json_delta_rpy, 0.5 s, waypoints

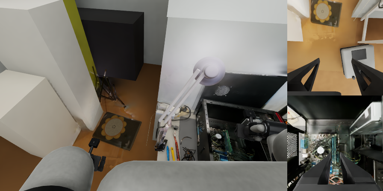R 411 -454 150, 45 -11 -89, -24 -97 0, 24. L 297 317 37, 33 -6 -94, -17 -99 1, 89. Base. Camera 65 62 790, 70 0 -72, 0 -100 1

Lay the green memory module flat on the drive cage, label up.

{"right": {"position": {"x": -1.5, "y": -2.5, "z": -69.3}, "rotation": {"roll": -0.1, "pitch": 0.1, "yaw": -0.1}, "grip": 0.26}, "left": {"position": {"x": -0.2, "y": 0.0, "z": -0.2}}}
